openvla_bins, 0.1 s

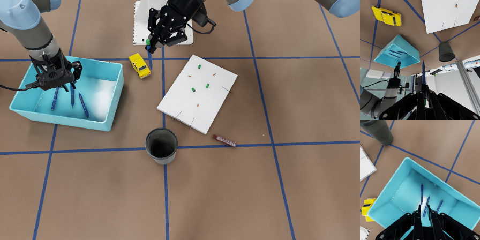R -366 -112 769, -5 41 91, -89 39 -23, 22. L -78 -196 627, -63 75 20, 70 66 -27, 10. Camera 802, 5 -41 -91

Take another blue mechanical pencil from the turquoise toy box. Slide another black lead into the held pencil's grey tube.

128 128 128 128 128 128 64 128 157 128 134 136 125 0
